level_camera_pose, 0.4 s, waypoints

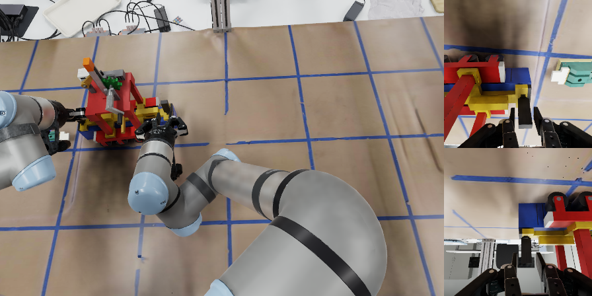R -198 684 409, -8 48 87, -100 1 -9, 32. L -463 693 422, -5 88 48, -99 0 -11, 32. Camera 797, -5 91 41, 100 6 0
R450671352492548587400501491032 L384673355495588548401500489032

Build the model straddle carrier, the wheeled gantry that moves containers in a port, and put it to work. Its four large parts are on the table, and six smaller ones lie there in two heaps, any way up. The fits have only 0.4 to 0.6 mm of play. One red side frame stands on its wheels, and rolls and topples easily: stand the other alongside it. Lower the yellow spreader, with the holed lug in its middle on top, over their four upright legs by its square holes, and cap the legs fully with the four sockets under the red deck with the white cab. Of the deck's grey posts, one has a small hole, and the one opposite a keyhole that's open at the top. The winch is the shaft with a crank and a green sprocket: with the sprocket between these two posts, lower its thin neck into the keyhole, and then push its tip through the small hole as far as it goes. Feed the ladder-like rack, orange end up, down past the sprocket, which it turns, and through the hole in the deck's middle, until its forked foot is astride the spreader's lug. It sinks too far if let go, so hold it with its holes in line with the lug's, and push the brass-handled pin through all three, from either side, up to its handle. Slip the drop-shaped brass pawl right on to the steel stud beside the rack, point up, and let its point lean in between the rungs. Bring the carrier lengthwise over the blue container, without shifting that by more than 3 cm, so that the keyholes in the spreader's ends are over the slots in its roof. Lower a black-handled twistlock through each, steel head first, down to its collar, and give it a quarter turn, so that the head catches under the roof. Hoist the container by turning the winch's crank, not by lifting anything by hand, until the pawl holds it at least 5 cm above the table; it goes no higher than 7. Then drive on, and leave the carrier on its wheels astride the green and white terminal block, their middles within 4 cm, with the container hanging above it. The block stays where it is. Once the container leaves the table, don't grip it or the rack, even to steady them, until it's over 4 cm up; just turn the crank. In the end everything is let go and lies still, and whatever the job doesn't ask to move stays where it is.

L385664350495588548401500490032
